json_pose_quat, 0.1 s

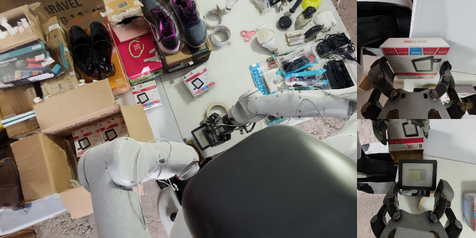R 228 -126 64, 4 64 -77, 100 -5 0, 98. L 198 21 21, -1 0 -100, 100 1 -1, 118. Camera 207 33 1069, 14 -9 -99, -55 -83 0
{"right": {"position": [0.228, -0.126, 0.064], "rotation": [0.233, -0.682, -0.648, -0.248], "gripper": 0.098}, "left": {"position": [0.198, 0.021, 0.021], "rotation": [0.001, -0.705, -0.709, 0.002], "gripper": 0.118}}

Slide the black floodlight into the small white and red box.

{"right": {"position": [0.215, -0.121, 0.060], "rotation": [0.243, -0.670, -0.658, -0.244], "gripper": 0.058}, "left": {"rotation": [0.001, -0.706, -0.709, 0.002], "gripper": 0.113}}
